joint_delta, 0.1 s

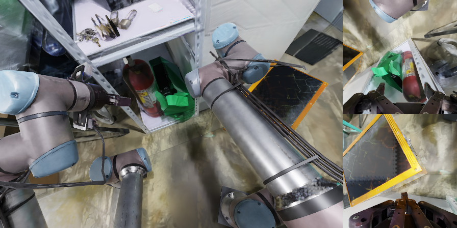R joints -53 -93 -99 -84 67 8, 526 -210 444, 17 -37 -91, -49 77 -40, 0. L joints -60 -34 -115 -96 75 29, 262 230 606, 49 -2 -87, 3 100 -1, 88. Camera 58 -90 1048, 37 23 -90, 26 -96 -14

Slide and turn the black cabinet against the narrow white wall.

R500499492508501500500
